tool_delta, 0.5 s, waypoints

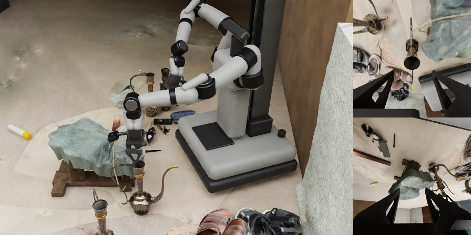R -50 992 1598, -36 91 -21, 48 -1 -88, 61. L -167 1056 1277, 1 100 0, 2 0 100, 89. Camera 1393, 0 56 83, 100 0 0

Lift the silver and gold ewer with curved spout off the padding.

R499500499500500498501 L499498500500500500500
